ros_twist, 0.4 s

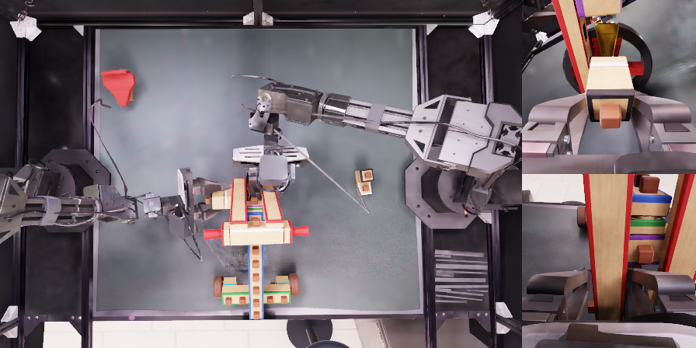R -15 -24 135, -83 1 -55, -1 100 4, 31. L -13 74 67, 14 -92 -37, -90 4 -44, 31. Camera 0 -1 846, 4 -1 -100, -1 -100 1

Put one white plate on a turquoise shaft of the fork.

right_twist: {linear: {x: 0.001, y: 0.000, z: 0.012}, angular: {x: 0.00, y: 0.00, z: 0.00}}
right_gripper: {position: 0.000}
left_twist: {linear: {x: 0.003, y: 0.020, z: -0.016}, angular: {x: 0.00, y: 0.00, z: 0.00}}
left_gripper: {position: 0.000}
